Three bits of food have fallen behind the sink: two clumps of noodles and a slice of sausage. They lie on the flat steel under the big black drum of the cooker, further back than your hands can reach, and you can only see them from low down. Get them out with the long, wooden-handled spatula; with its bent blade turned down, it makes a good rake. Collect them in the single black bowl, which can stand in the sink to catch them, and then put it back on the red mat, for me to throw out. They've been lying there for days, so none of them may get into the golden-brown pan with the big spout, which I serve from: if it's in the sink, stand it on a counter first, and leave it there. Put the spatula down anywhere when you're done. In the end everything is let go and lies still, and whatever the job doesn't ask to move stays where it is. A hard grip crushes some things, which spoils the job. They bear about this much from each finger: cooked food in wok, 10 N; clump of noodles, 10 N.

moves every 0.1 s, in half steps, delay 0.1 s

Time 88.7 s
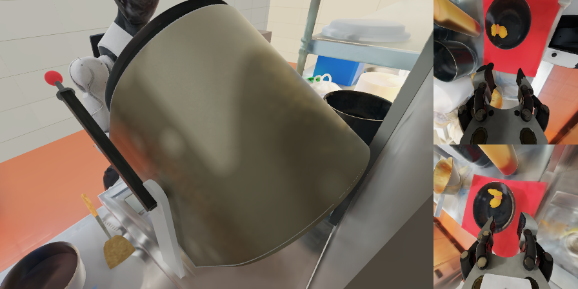C536 R502645453574567512478539411050e384634436 L525616513497588452412521543045e488569610

hold
hold
hold
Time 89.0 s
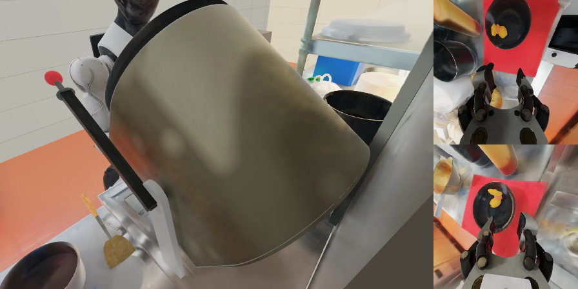C536 R502645453574567512478539411050e384634436 L525616513497588452412521543045e488569610

done
